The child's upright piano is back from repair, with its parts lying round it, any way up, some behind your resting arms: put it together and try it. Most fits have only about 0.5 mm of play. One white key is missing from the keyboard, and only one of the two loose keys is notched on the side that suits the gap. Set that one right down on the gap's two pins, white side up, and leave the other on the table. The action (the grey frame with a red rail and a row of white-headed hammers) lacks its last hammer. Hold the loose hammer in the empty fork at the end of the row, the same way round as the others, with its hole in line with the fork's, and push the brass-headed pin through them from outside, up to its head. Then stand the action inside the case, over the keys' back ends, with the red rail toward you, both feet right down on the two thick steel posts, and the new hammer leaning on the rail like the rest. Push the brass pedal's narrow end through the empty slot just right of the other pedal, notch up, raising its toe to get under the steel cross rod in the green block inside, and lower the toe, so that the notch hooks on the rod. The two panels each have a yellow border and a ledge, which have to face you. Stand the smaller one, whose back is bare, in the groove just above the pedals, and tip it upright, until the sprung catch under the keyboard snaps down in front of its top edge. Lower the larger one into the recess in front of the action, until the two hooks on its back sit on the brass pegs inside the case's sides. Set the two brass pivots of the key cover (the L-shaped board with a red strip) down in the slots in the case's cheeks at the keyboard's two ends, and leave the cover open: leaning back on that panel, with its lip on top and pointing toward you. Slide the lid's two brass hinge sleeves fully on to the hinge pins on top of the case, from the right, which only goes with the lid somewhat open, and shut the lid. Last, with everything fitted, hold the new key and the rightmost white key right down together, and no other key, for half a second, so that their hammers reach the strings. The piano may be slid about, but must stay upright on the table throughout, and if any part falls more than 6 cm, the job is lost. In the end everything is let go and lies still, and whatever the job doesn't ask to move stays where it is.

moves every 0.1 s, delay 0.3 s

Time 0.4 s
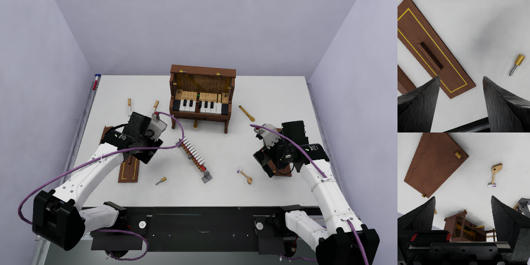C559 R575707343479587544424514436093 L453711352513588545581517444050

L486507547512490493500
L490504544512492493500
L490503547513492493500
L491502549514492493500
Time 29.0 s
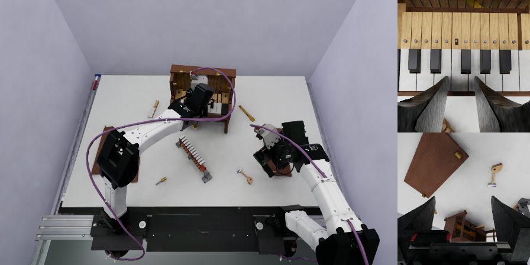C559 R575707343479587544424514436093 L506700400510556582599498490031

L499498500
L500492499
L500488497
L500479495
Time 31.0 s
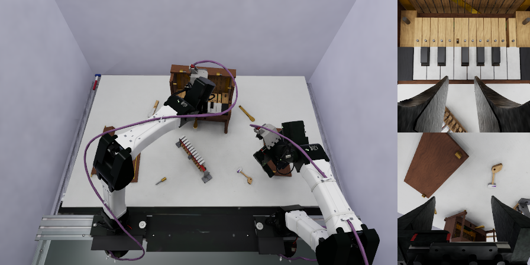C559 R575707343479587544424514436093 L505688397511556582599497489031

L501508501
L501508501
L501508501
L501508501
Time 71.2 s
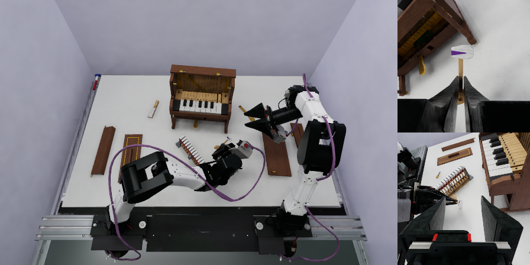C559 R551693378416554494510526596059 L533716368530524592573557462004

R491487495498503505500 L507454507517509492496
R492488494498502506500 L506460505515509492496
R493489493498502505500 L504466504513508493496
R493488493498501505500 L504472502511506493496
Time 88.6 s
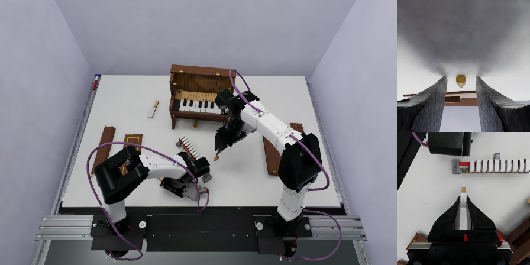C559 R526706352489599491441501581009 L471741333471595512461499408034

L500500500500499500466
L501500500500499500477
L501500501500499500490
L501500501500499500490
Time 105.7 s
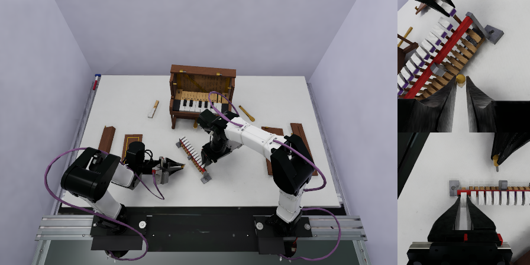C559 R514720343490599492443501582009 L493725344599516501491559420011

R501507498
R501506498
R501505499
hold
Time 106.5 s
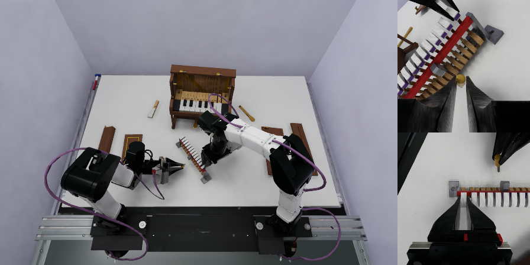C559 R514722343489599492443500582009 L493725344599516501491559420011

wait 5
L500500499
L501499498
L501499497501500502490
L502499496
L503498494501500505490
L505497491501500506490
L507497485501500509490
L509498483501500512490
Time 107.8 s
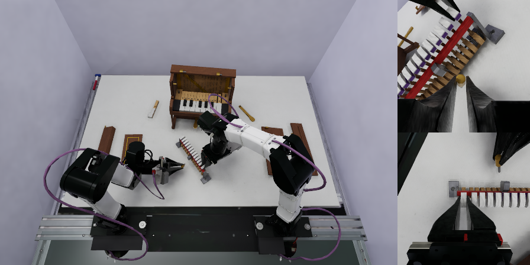C559 R514722343489599492443500582009 L493725344599517501491560421011

L510500479501499516490
L511501477501499519490
L511502474501498523490
L510504472500497526490
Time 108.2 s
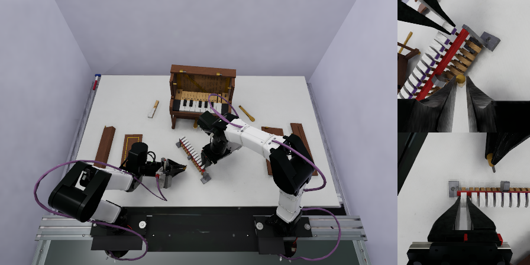C559 R514722343489599492443500582009 L496722340597522500486563424011

L508506470501496529490
L506507470501494530490
L504508470503493532490
L503506472503492532490
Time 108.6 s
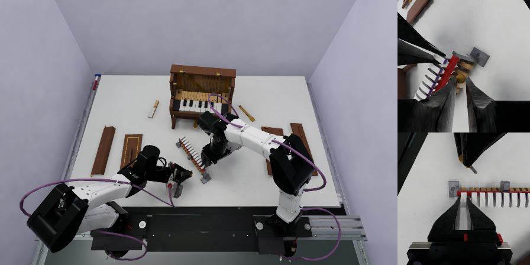C559 R514722343489599492443500582009 L503717331593537498472565429011

L502503474504491532490
L501502477505490531490
L500507483506490532490
L498510488507491531490
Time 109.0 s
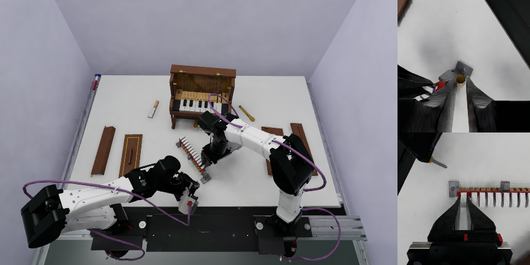C559 R514722343489599492443500582009 L509715318580559497454560434011

L498515501508491530490
L499518508508493529490
L500520514509494529490
L502520515509496529490
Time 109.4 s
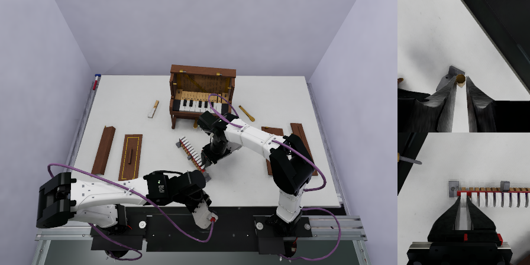C559 R514722343489599492443500582009 L515715311561579502439549438011

L504519514509498528490
L503518513509500528490
L502517513509501528490
L502516512510502529490
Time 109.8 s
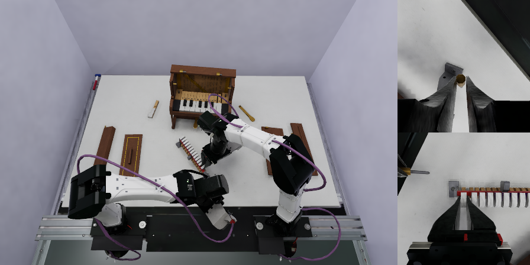C559 R514722343489599492443500582009 L519722314538592510430536438011

L501515512510503530490
L499514511510503530490
L491508507508503524490
L488505507507503523490
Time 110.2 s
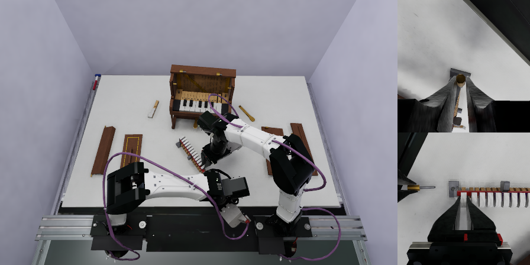C559 R514722343489599492443500582009 L525728319516597515424522439011

L487502506507503521490
L491500505506503518490
L488502506505502516490
L482501505504502515490
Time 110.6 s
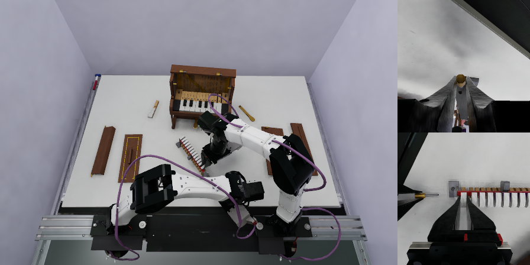C559 R514722343489599492443500582009 L529733321498598520420511441011

L483499506504502513490
L484499507504502510490
L483499508503502509490
L483499508503501508490
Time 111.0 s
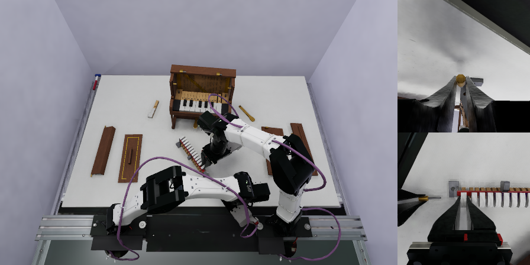C559 R514722343489599492443500582009 L529736323490597522419505442011

L483500507503501507490
L482501506503501507490
L483501506503501507490
L484498506503501507490
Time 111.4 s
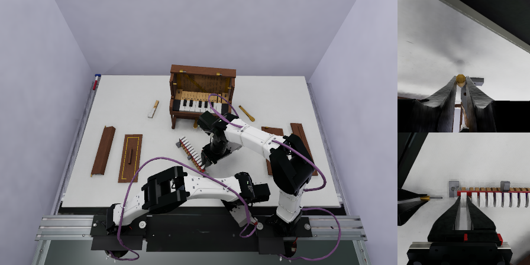C559 R514722343489599492443501582009 L529736323488597523418504443011

L487496506503501506490
L487496505503501505490
L487497505503500505490
L489497505502500505490
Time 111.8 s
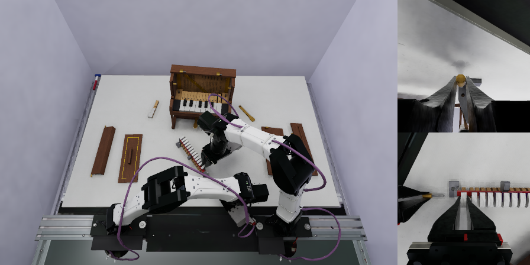C559 R514722343489599492443501582009 L528737324486596523418502443011

L492496503501500503490
L494496502
L496496500
L497497499
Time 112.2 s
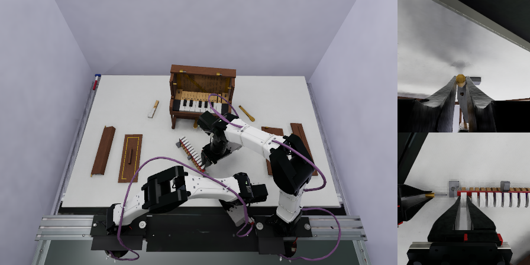C559 R514722343489599492443501582009 L526737325484596525417501444011

L498497498
L499498499
L500498499
L501498499
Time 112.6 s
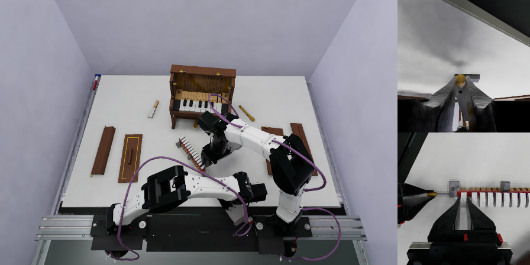C559 R514722343489599492443501582009 L525737325482595525417500444011

L501497499
L502497499
L502497499
L502497499
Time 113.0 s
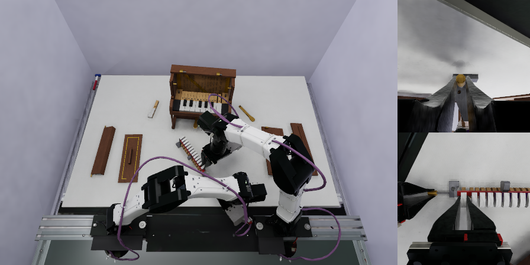C559 R514722343489599492443501582009 L524737325482595525417499444011

L502498499
hold
hold
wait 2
L500500500
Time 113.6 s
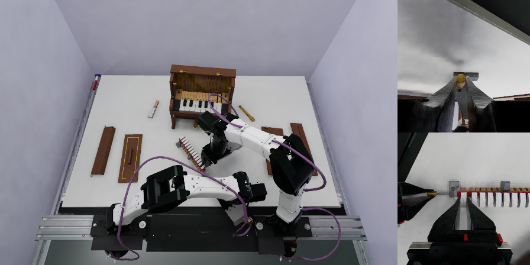C559 R514722343489599492443501582009 L525737325482595525417500444011

hold
L500500501
L499500502501501500490
L499499503
L498499505
L498500506501502500490
L497500507
L497501508
L499501508
L500501507
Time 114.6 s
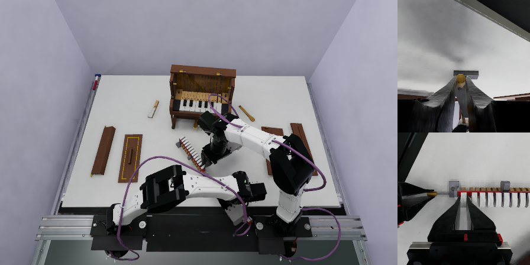C559 R514722343489599492443501582009 L524736326482595525417499445011

L501501506
L502501505
L502501504
L502501504
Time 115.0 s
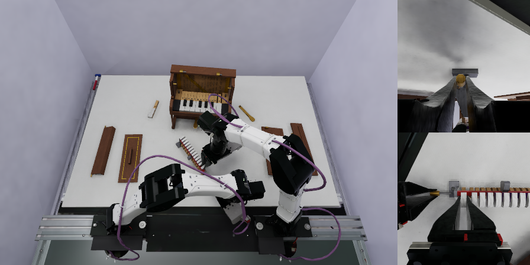C559 R514722343489599492443501582009 L523736327482595525417499445011

L502501504
L501501504
L500501503
L500501502
hold
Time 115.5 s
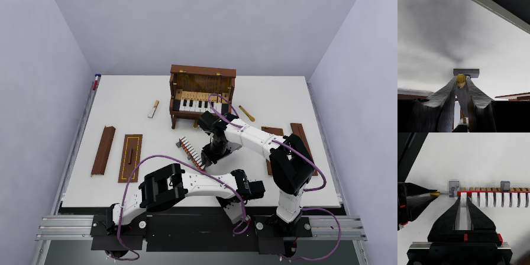C559 R514722343489599492443501582009 L523736327483595526416499445011

hold
hold
hold
hold
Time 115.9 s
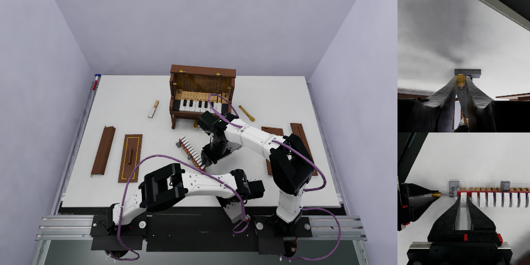C559 R514722343489599492443501582009 L523736328483595527416500445011

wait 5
L500500500
hold
L499500501
hold
L499500502
L499500502
L498500503
L498500503
L498500503500499501490
L498500503
L498500503
L498500503
L498500504
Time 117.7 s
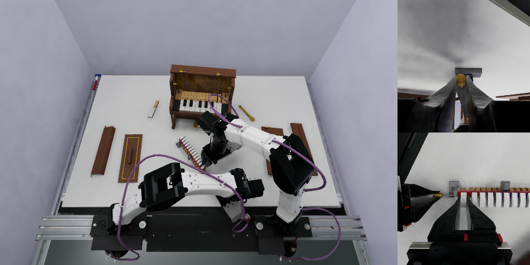C559 R514722343489599492443501582009 L523736329483595527416500445011

L498500504500499500490
L498500504
L498500503
L499500503500499500490
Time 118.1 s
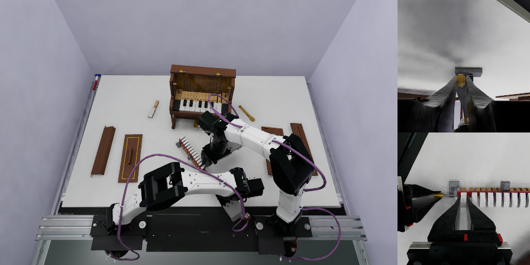C559 R514722343489599492443501582009 L523736329483595526417500445011

L498500503
L498500504
L498500504
L498500504
L498500504
L498500503
L499500502
hold
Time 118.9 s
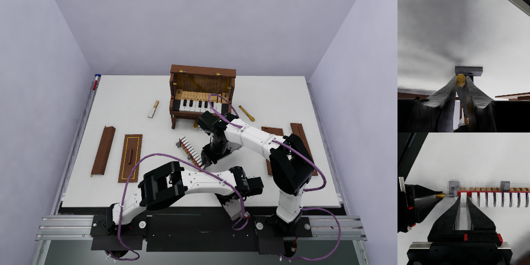C559 R514722343489599492443501582009 L522736330482595526417500444010

hold
hold
hold
L500501500
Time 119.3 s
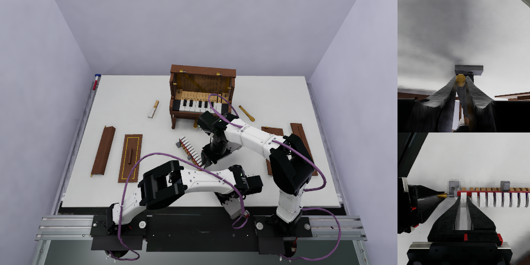C559 R514722343489599492443501582009 L522736331482595526418500443010

L500501501
hold
L499500501
L499500502
L498500502
L499501503
L498501503
L498500503
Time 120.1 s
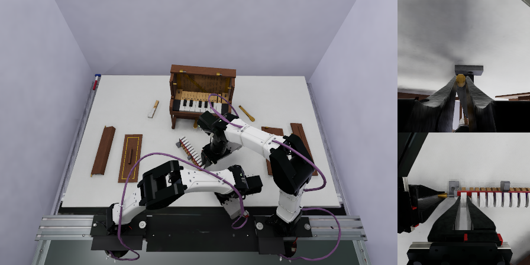C559 R514722343489599492443501582009 L522736331482595526417500444010

L498501502
L499501502
L499501502
L498501503
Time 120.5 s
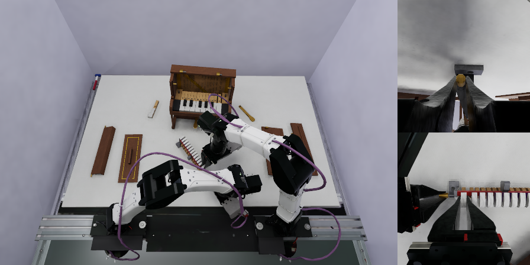C559 R514722343489599492443501582009 L521736331482595526417500444010

L498501503
L498501503
L499501502
L498501502
L498501502
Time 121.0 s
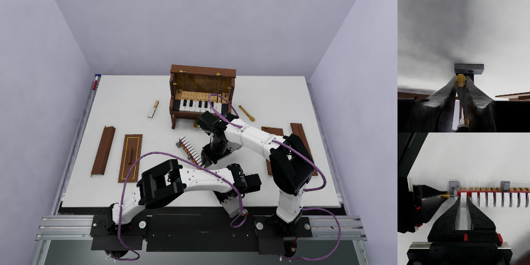C559 R514722343489599492443501582009 L521736332482595526417500444010

L498501502
L498501503
L498501502
L498501502
L498501501
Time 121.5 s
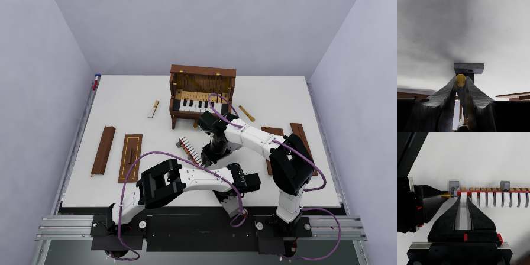C559 R514722343489599492443501582009 L521736333482595526417500444010

L499501501
hold
hold
hold
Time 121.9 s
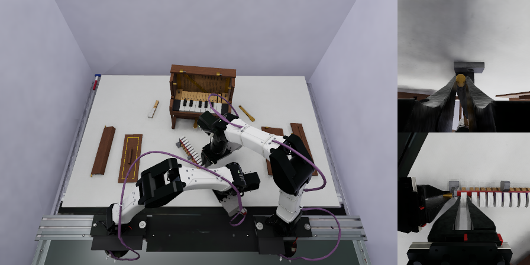C559 R514722343489599492443501582009 L520736333482595526417500444010

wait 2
R500500500500500501514 L500501500
R500500500500500501512 L500501501
R499500500500500501511
hold
R499499500
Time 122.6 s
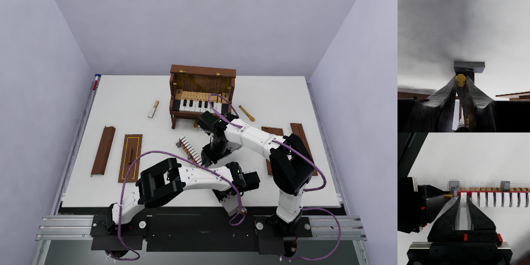C559 R514722343489599491443501582014 L520736334482595526417500444010

R499498501
R499494501
R500491502
R500485502
R499480502
R499474505
